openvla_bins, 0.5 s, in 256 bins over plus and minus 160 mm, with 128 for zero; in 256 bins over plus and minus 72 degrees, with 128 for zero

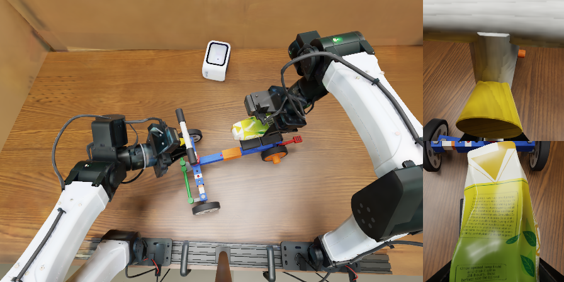R 133 -41 586, -44 44 78, -24 -90 37, 55. L -62 19 590, 87 -15 48, 36 85 -38, 14. Camera 748, -5 -38 -92

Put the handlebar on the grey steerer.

128 127 128 128 128 128 127 128 128 128 128 128 128 0
